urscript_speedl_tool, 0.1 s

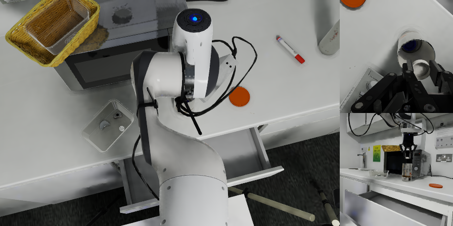R 51 871 379, 1 100 0, -64 0 -77, 30. Camera 1050, 0 95 32, 100 0 0

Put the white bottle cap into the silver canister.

speedl(in_tool([0.004, -0.004, 0.057, 0.00, 0.00, 0.00]), a=5)
rq_move(254)
